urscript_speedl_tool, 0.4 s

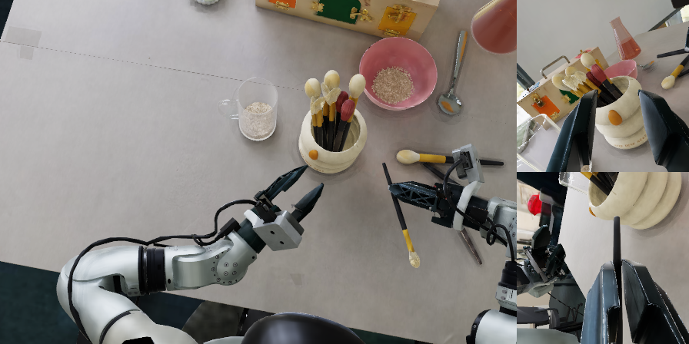R 211 791 180, -83 40 39, 49 86 15, 5. L 75 766 187, 72 -5 69, 62 48 -62, 34. Camera 908, 0 97 25, 100 0 0

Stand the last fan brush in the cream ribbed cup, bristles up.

speedl(in_tool([-0.017, -0.073, 0.080, 0.57, -0.11, 0.44]), a=5) # right
rq_move(255) # right
speedl(in_tool([0.004, 0.048, -0.033, 0.06, 0.29, 0.66]), a=5) # left
rq_move(148) # left
